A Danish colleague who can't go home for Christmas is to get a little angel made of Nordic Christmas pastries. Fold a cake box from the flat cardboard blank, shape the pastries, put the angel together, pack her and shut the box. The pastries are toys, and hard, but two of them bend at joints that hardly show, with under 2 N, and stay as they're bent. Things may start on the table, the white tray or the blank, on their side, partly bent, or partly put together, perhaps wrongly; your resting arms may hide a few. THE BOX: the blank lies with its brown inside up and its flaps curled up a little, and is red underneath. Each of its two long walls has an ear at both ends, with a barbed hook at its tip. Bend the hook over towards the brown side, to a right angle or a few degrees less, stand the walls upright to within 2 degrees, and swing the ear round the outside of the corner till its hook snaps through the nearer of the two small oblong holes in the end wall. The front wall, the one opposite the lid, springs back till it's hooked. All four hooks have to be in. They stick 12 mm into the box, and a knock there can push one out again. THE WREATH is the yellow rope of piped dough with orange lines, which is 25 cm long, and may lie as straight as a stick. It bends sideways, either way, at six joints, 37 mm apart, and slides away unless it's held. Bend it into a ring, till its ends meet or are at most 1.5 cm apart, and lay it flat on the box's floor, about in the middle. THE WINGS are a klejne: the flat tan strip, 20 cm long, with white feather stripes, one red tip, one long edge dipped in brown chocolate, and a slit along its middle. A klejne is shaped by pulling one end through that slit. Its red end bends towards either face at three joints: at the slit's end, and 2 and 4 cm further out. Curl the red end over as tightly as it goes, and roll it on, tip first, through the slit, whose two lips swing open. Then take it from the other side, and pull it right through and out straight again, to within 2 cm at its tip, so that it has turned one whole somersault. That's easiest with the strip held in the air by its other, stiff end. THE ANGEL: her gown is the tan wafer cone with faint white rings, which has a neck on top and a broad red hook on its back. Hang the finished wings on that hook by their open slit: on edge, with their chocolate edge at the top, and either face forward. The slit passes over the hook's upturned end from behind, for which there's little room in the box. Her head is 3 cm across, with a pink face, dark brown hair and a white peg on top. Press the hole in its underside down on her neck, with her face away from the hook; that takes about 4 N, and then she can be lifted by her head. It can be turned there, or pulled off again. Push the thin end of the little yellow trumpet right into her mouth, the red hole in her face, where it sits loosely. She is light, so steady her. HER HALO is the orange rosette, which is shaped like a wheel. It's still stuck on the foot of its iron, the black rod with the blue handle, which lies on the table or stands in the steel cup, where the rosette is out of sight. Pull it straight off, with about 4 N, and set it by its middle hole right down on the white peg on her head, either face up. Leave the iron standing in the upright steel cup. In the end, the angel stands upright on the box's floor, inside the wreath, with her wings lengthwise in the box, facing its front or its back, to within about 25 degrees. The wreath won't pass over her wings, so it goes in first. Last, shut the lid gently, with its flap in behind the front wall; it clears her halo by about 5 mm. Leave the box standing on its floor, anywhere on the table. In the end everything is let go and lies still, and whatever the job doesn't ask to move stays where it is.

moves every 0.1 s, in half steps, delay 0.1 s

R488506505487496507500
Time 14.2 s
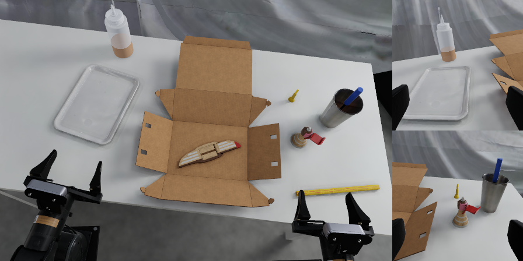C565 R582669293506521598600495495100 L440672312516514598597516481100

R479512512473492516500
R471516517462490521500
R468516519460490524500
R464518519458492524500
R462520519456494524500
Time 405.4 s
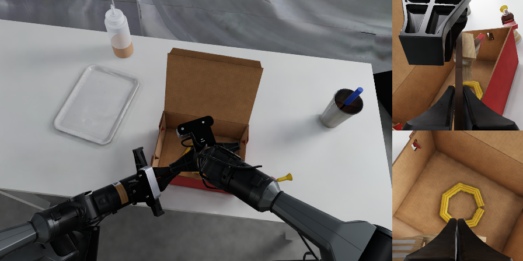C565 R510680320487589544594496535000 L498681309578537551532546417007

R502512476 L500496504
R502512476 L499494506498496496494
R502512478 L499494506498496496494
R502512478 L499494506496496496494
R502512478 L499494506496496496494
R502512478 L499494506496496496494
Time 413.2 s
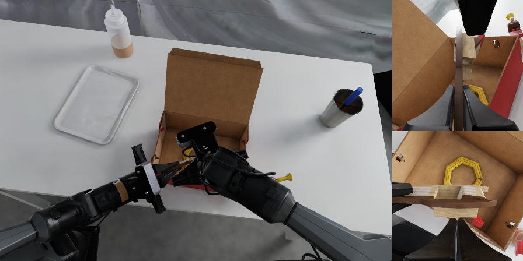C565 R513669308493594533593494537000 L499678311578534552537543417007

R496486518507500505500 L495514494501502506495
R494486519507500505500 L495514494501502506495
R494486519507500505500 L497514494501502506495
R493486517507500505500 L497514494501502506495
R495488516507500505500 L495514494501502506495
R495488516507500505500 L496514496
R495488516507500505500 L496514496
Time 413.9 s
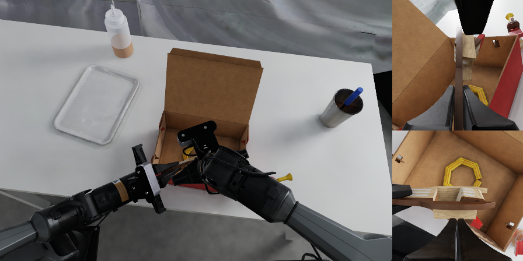C565 R513669309492594534593494537000 L499678310578534552536543418007

R495488516506500503500 L497514494
R497494508504500504500 L497514494
R497502492498500500500 L497514494
R499508484496498498500 L495514494
R499506486 L496514496
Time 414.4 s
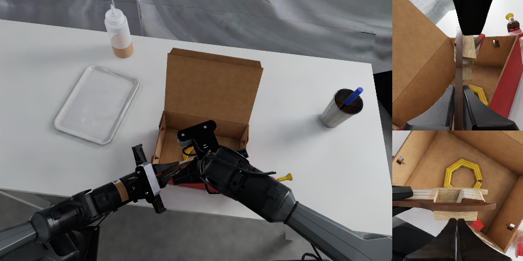C565 R512669309492594534593495537000 L499678310578534552536543418007

R501504490 L496514496
R502500496 L497514494
L497514494
L497514494499502506494
L496514496
L496514496
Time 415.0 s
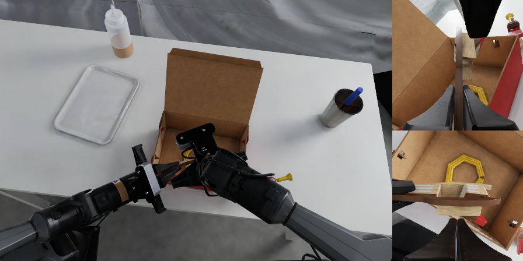C565 R512670307492594532592494538000 L499678310578534552536543418007

L497514494
L495514494
L496514496
L496514496
L496514496
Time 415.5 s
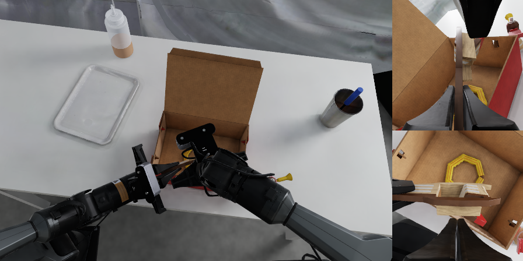C565 R512670307493594532592494538000 L499678310579534552536543417007

L495514494
L497512494
L497514494501500506494
L496514496501500506494
L496514496501502506494
L497514494499502506494
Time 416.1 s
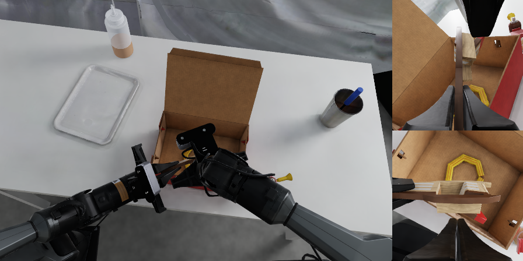C565 R512670307492594532592494538000 L498678311578533553537543418007

L497514492499502506494
L497514494499502506494
L495514494499502506494
L495514494
L497514494501502506494
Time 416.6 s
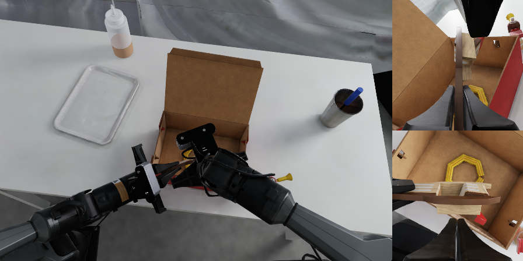C565 R512670307492594532592494538000 L499678310578534552537543417007

L495514494501502506494
L495514494501502506494
L496514496
L495514494
L495514494
L497514494
L497514494
L495514494499502506494
L496514496
L495514494
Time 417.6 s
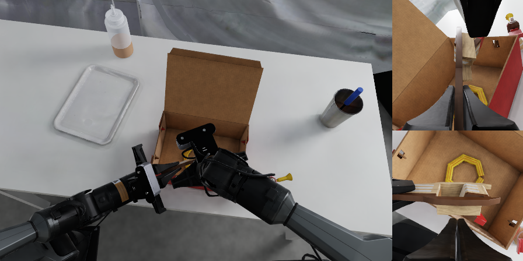C565 R512670307492594532592494538000 L499678310578534552536543417007

L495514494501500506494
L496514496
L496514496501500506494
L497514494499502506494
L497514492499504506494
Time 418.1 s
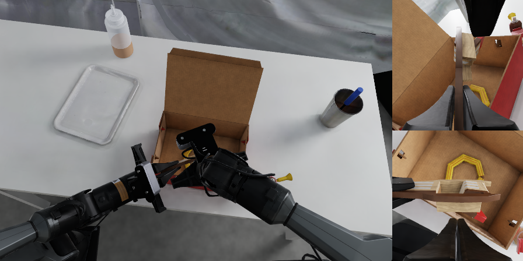C565 R512670307492594532592494538000 L498678311578533553537544418007

L497514492499502506494
L497514492499502506494
L497514494501502506494
L497514494499502506494
L497514494499502506494
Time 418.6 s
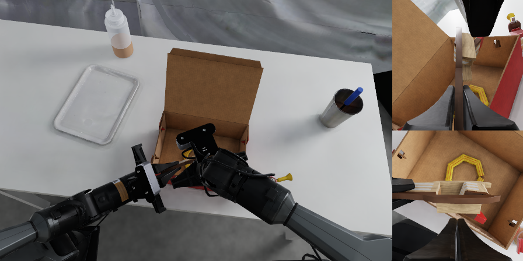C565 R512670307492594532592494538000 L498678311578533553537543418007

L497514494499502506494
L497514494501502506494
L497514494501502506494
L497514494501502506494
L497514494499502506494
L497514494499502506494
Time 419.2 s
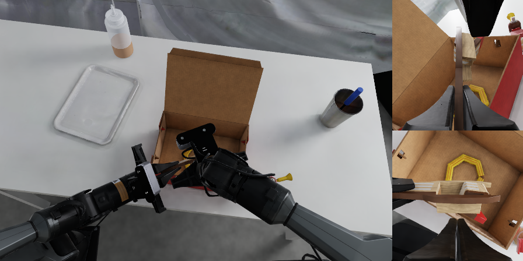C565 R512670307492594532592494538000 L498678311578533553537543418007

L497514494499502506494
L497514494499502506494
L497514494499502506494
L497514494499502506494
L497514494499502506494
L497514494501502506494
L497512494
L497512494
L497512494
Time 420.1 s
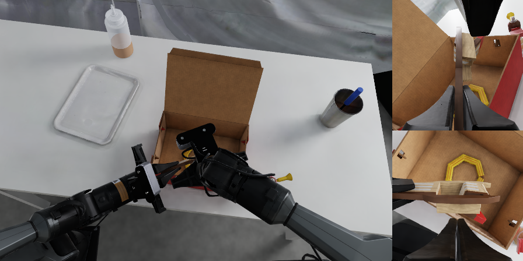C565 R512670307492594532592494538000 L498678311578534553536544418007

L497512494
L497512494
L497512494
L497512494
L498510496
L498510496
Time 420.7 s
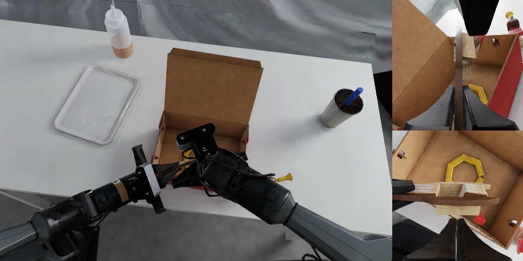C565 R512670307492594532592494538000 L498678310578534552536544418007

L496510496
L496510496
L498508498
L498508498
L498506498
L498506498
L498506498
L498506498
L498506498
L498506498
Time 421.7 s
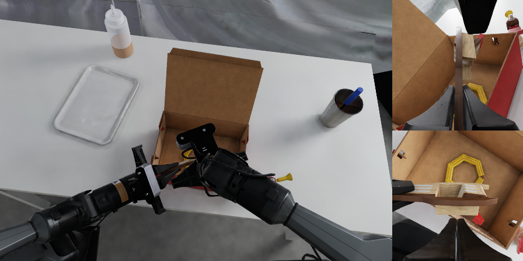C565 R512670307492594532592494538000 L498679310578534552536544418007

L498506498
L498504498
hold
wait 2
R508504495510490501514
R515506489520480502514
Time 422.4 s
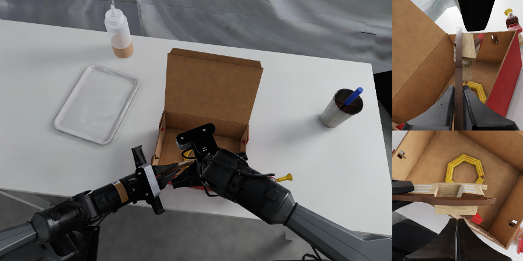C565 R513670307492594532592494538002 L498679310578535552535544418007

R517506488530470503522
R513500493537466505514
R511498493537464507521
R511498493537464507515
R511498493537464507521
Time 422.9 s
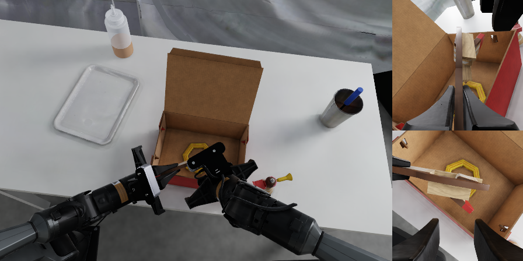C565 R518672303484587546584488553036 L498680310578535552535544417007

R509498491539464507514
R498506504527474506507
R487514517514486505500
R478520526507494505500
R479526530
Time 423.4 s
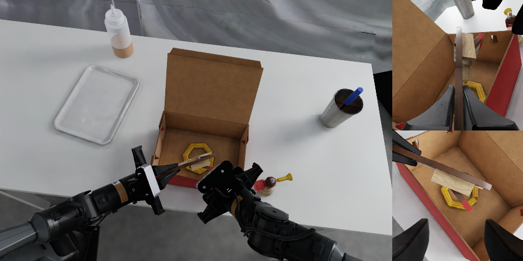C565 R519674302472577557574480564053 L498680310578535552535544417007

R483532530
R486530527
R488526523
R489518517
R491518515
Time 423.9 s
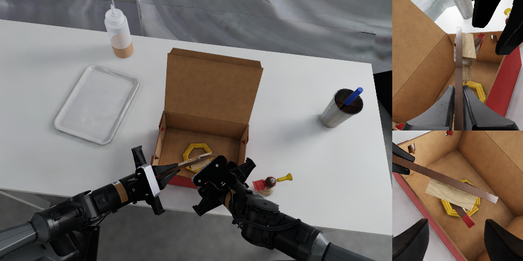C565 R517678306471576557574480564053 L498680310578535552535544417007

R491518515
R491520515
R491520515
R491518515
R493514511
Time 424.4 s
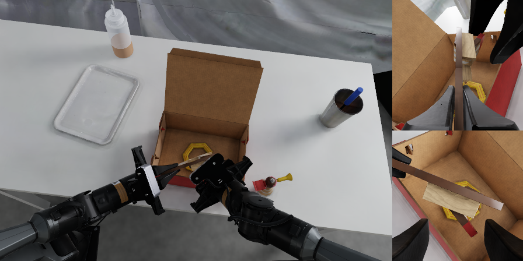C565 R516681308471576558574480564053 L498680310578535552535544417007

R495510508
R497508506
R497508506
R497508506
R496508504
R496506504
R496508504
R496508504
R498508504
R498508504
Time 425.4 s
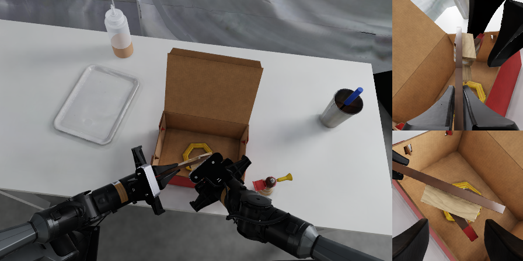C565 R516681309471576558574480564053 L498680310578535552535544417007

R496508504
R496506504
R496506504
R496506504
R496506504
R496506504
R496506504
R496506504
R498502504
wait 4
R498500500502500500460
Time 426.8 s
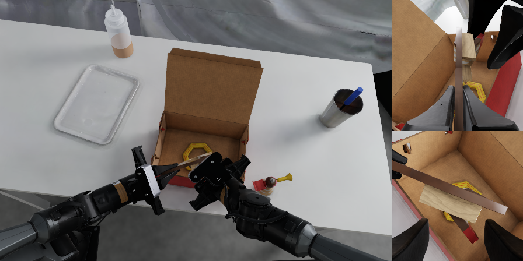C565 R515682309471577557574480565053 L498680310578535552535544417007

R498500500502500500460
R498500500500500500461
R498502498500500500480
R508502503500502498494
R510502503500504498494
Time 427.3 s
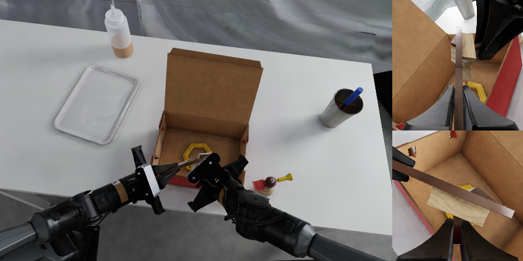C565 R514682309469576557573480566006 L498679310578535552536544418007

R510502503500504498494
R510502503
R510502503
R510502503
R508502503
R508502503
R506502501
R506502501
R506502501
R506502501
R506500501
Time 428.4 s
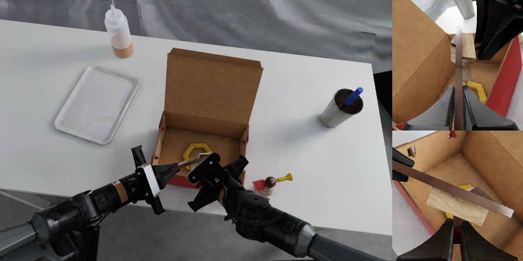C565 R514682309469576558573480565006 L498679310578535552536544418007

R506500501
R504500502
R504502502
R506502501
R506500501
R504500502
R509508489498512502494
R512514479495522508494
R524516478497518506494
R534514481498510502494 L500498504
R543510490501494494494 L500496504
R546506498503484488494 L500496504
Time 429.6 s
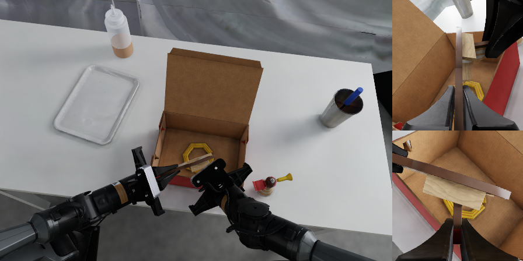C565 R517684306470575559578484560006 L498680309578536552535544417007

R545502506505474484494 L500496504
R545500510504470482494 L500496504
R542496516506466479494 L502496504
R538494521506462477494 L502496504
R536492523508458477494 L500496504
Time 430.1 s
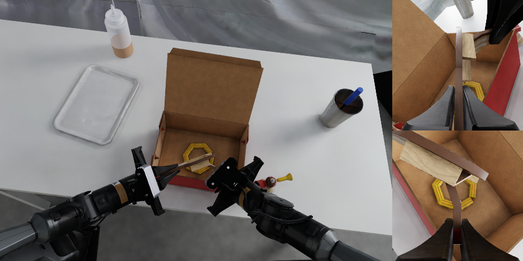C565 R524684308467577555565476572006 L498680310578536552535544417007

R534492523508456475494 L502496502
R526490526508454475494 L502496502
R520488526508452473494 L500498504
R516488527506450473494 L499498506
R514492527504450474494 L499500506
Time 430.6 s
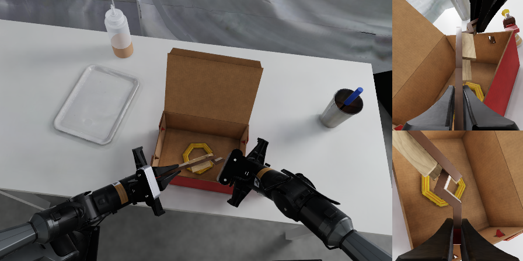C565 R530681315463579549535463586006 L498679309579535551534545417007

R509492529504452476494 L498500504
R505492530506452475494 L498500504
R501490532506454477494 L498502504
R499488534506456477494 L498500504
R499486532506456477494 L499500506
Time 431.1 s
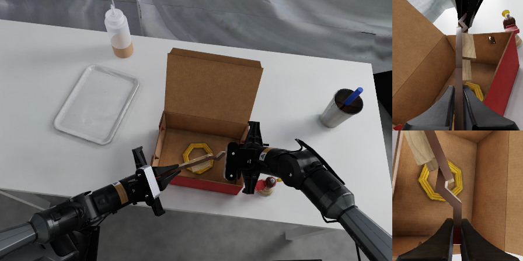C565 R531679319462584539502458591006 L498679309578535551535544417007

R497486532508456477494 L499500506
R499488530508458479494 L498500504
R499486530510458479494
R509494515509470485494
R518502502507482491494
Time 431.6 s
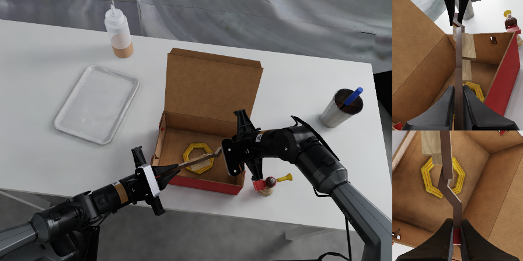C565 R530677323464588529466458584006 L498679310578535552536543417007

R518502500506492497494
R519500506
R521496512
R523494514
R527494516
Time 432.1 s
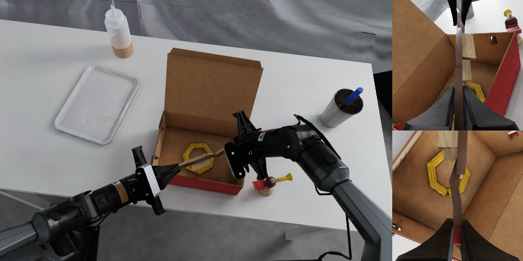C565 R531678323463589528462458582006 L498679310578535552536543417007

R525494514
R523496512504504498494 L498504500
R521496512504504498494 L498506498
R521496512504504498494 L498506498
R517496511504504498494 L498506498
R511496507504504498494 L496506498
R507496505504504498494 L496506498
R500496504504504498494 L496506498
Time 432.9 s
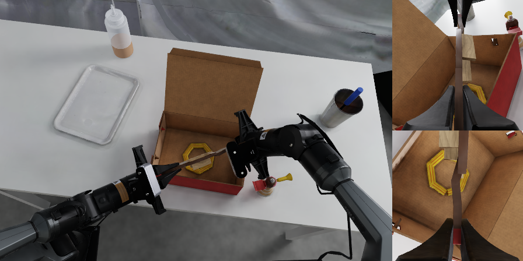C565 R531678323462588528462458582006 L499679310578534552536544417007

R498498502504504498494 L496506498
R500498504 L496506498
R500496504 L498506498
R500496504 L498504498
R500496504 L498504498
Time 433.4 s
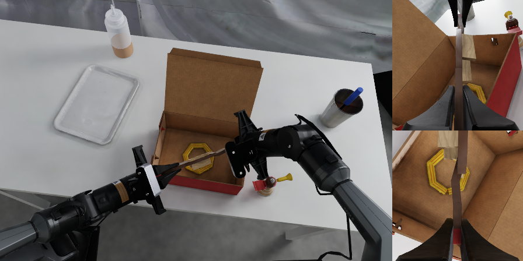C565 R531678323463589528463458583006 L498679310578534552536544417007

R500496504 L498504498
R500496504 L498504500
R500496504 L498506498
R500496502 L498504498
L498504498
L498506498
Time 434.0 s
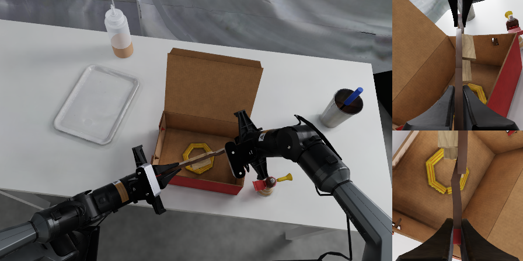C565 R531678323464588529463457583006 L498679310578534552536544418007

L498506498
L498506498
L498506498
L496506498
R500498502502500500520 L498506498
R500498502500500500520 L498506498
R500498502500500500514 L498504498
R494498499
R492498497 L502496502494498497494
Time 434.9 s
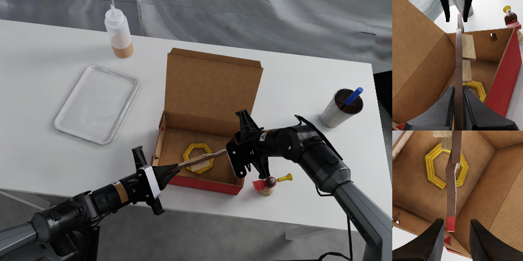C565 R533678324466589531462457582024 L498680310578536552534546418007

R492498497 L502496502496498496494
R492498497 L502494502495498494494
R492498497 L504492502495498494494
R501474488 L502492502495498494494
R512450479 L504492502495498494494
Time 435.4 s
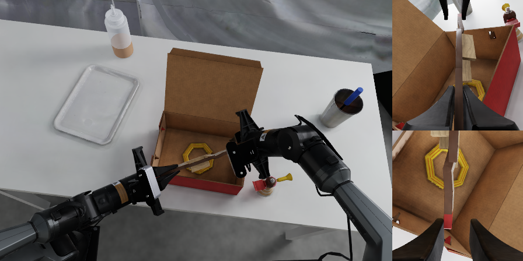C565 R533678324466589531463457582024 L498681310577537552533546418007

R518440474496504504500 L504492502495498494494
R520442472494510505500 L502490502495498492494
R516466478487524507500 L502490502495498492494
R515486483483534508500 L504490502495498492494
R513500487479542510500 L504490502495498492494
